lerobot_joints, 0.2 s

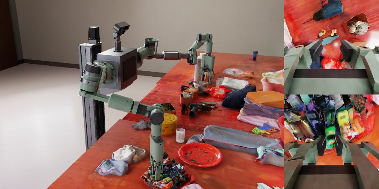R joints -21 11 9 -86 97 74 -20, 543 -627 53, 0 0 -100, 63 -78 0, 22. L joints 13 43 -47 -94 -89 118 47, 572 450 215, 0 0 -100, -96 28 0, 43. Torso joints 505. Base. Camera 911 -1715 874, -35 87 -34, 93 37 0
{"right_j1.pos": -21.4, "right_j2.pos": 10.6, "right_j3.pos": 9.1, "right_j4.pos": -86.5, "right_j5.pos": 97.3, "right_j6.pos": 73.8, "right_j7.pos": -20.0, "right_grip.pos": 29, "left_j1.pos": 13.2, "left_j2.pos": 43.5, "left_j3.pos": -46.5, "left_j4.pos": -93.9, "left_j5.pos": -89.0, "left_j6.pos": 117.9, "left_j7.pos": 47.1, "left_grip.pos": 57, "t1.pos": 505.0, "forward.pos": 0.0, "left.pos": 0.0, "turn_left.pos": 0.0}

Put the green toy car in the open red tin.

{"right_j1.pos": -21.4, "right_j2.pos": 10.6, "right_j3.pos": 9.1, "right_j4.pos": -86.5, "right_j5.pos": 97.3, "right_j6.pos": 73.8, "right_j7.pos": -20.3, "right_grip.pos": 0, "left_j1.pos": 13.2, "left_j2.pos": 43.5, "left_j3.pos": -46.5, "left_j4.pos": -93.9, "left_j5.pos": -89.0, "left_j6.pos": 117.9, "left_j7.pos": 47.1, "left_grip.pos": 58, "t1.pos": 505.0, "forward.pos": 0.0, "left.pos": 0.0, "turn_left.pos": 0.0}
